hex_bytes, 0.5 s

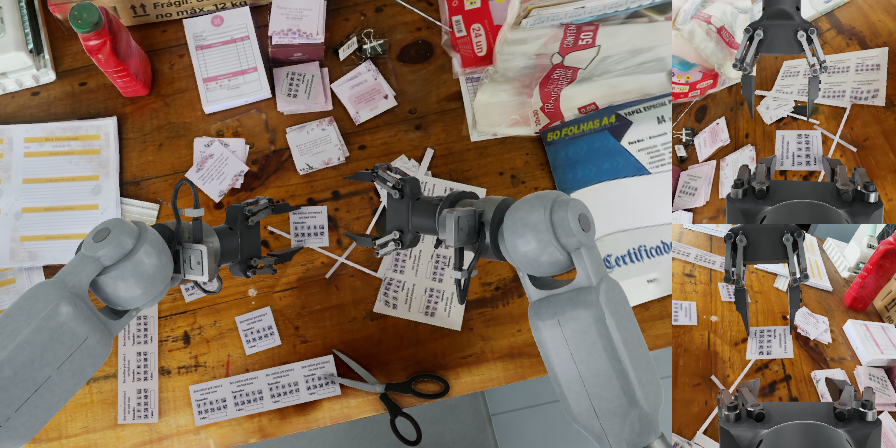R 17 1122 292, -72 64 25, -2 -39 92, 76. L -54 1119 260, 63 70 32, 5 38 -92, 54. Camera 1200, 0 97 23, 100 0 0

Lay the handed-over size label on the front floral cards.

85A79982F7E480A7AC26386E7BF86C8267ED85278C
